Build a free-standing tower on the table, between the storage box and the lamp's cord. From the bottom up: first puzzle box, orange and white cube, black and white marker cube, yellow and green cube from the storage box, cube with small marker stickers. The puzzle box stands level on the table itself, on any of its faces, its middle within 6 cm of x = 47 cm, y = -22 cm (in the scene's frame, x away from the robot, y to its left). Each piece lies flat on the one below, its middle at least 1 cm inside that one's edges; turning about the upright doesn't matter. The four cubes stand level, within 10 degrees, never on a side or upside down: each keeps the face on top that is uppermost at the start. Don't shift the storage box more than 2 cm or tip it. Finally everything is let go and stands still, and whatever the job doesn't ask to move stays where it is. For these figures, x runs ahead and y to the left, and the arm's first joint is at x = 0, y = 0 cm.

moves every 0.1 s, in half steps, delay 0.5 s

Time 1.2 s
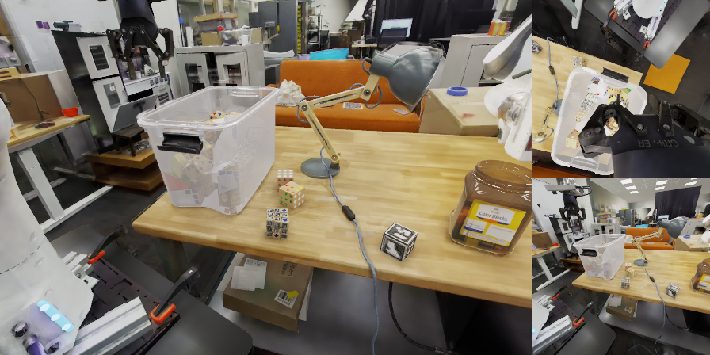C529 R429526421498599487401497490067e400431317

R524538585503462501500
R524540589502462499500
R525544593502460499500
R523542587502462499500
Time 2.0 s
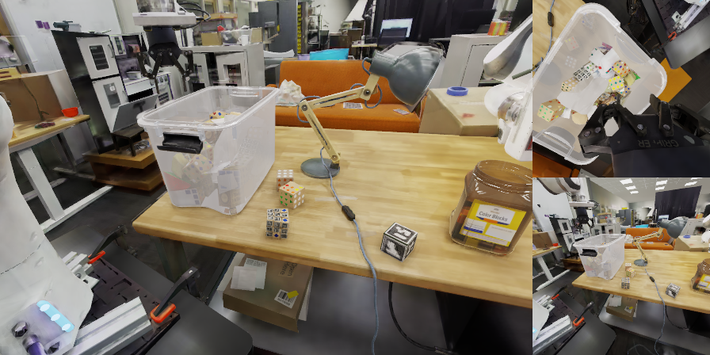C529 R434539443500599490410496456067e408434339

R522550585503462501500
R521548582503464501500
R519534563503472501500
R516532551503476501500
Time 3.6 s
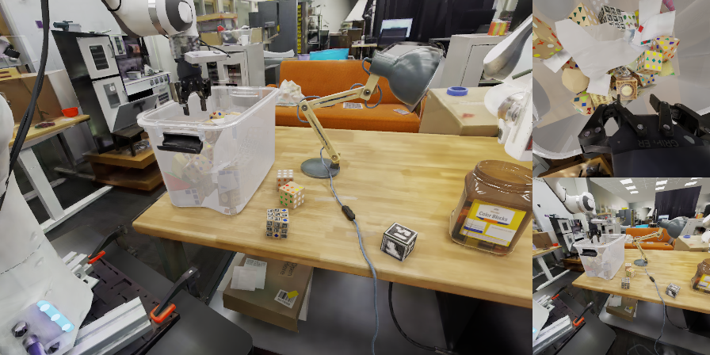C529 R438560469500600492440494420067e417448365

R510498509
R510498509
R509498507
R506500506
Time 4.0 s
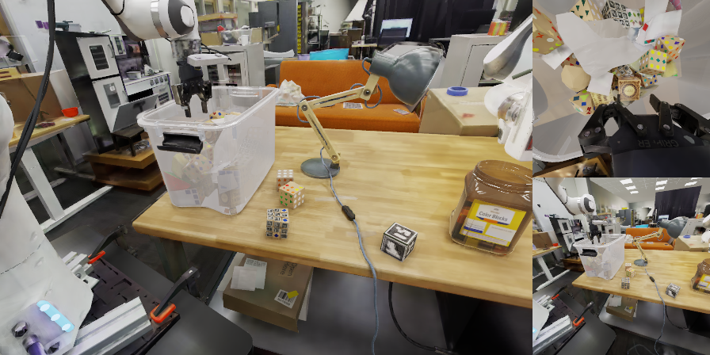C529 R439562470500600492442494419067e418449366

R503502503
hold
hold
hold
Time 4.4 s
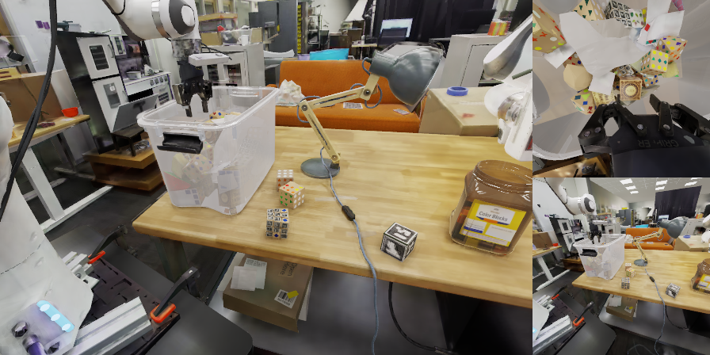C529 R440562471500600493443494418067e419450366

hold
hold
hold
R499514498
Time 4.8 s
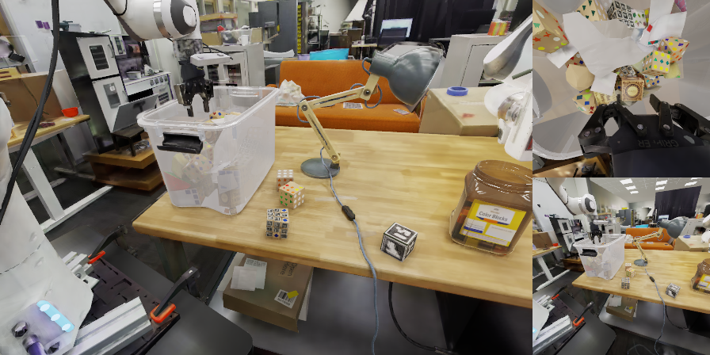C529 R440562472500600493443495418067e419450367

R501526497
R501534497502500499500
R501536496
R499532492
R500526489
R500522487
R500520487
R500522487
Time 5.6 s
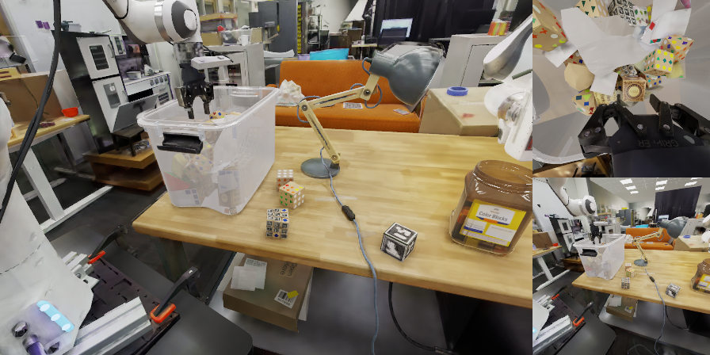C529 R440566473500600494444495417067e419451368

R502518487
R502514487
R502508487
R500504487
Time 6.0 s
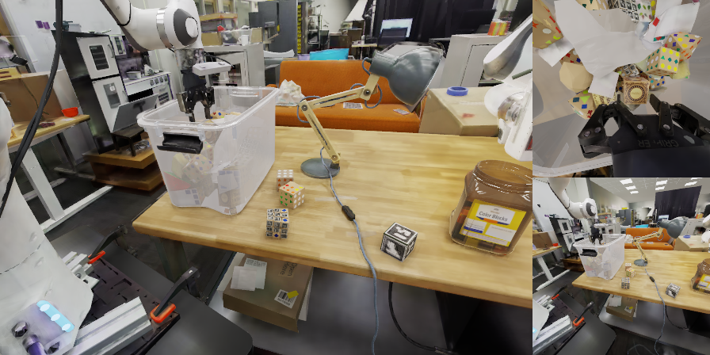C529 R440569473500600494444495417067e420452369

R500504487
R500502487
R500500489
R501496491
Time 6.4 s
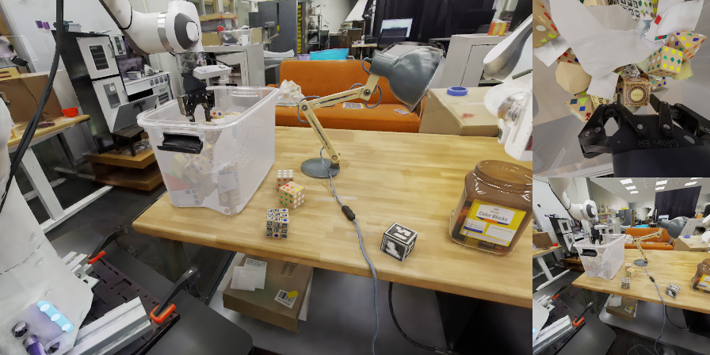C529 R440571473500600494444495417067e420453370

R502492493
R501492496
R501492497
R499496498
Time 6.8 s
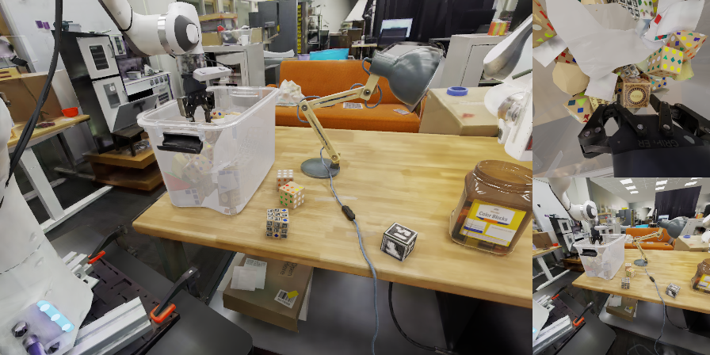C529 R440572472500600494444495417067e420453369

hold
hold
hold
hold
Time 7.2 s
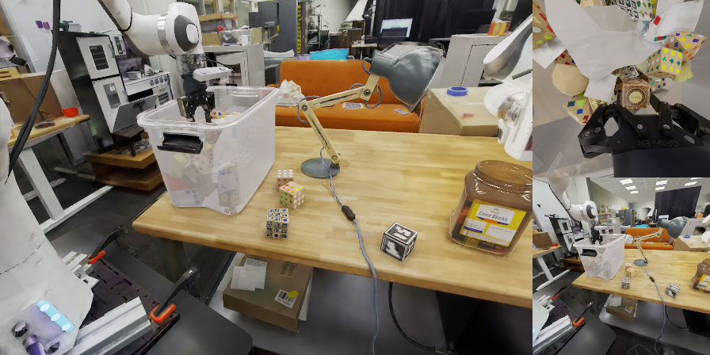C529 R440571471500600494444495417067e420453369

hold
hold
R498506501
R498512501
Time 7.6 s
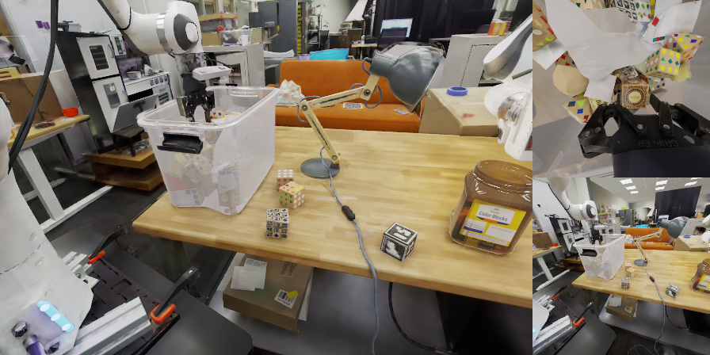C529 R440571471500600494443495418067e420452369

R497518499
R498516501
R499512503
R500510506
R500508506
R500508506
R500508506
R499506504
R499504504
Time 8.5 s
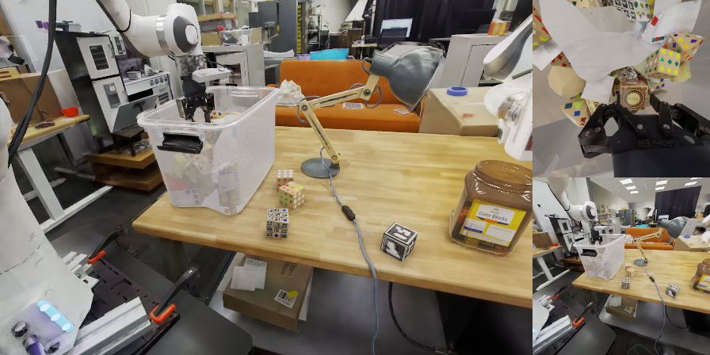C529 R440572470501600494443495418067e420452369

R501500504
R501498504
R501498504
R501498504
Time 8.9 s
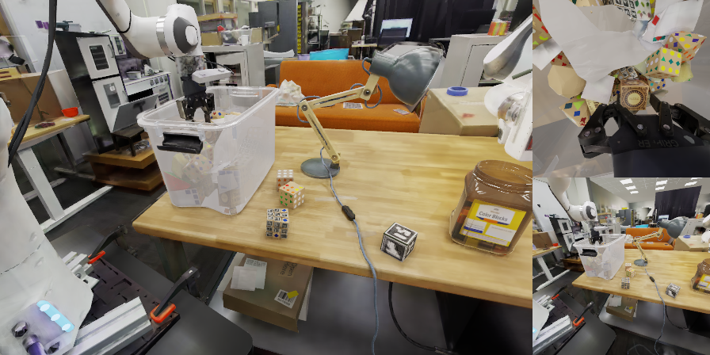C529 R440573470501600494443495418067e420452369

R501498504
R501498504
hold
hold
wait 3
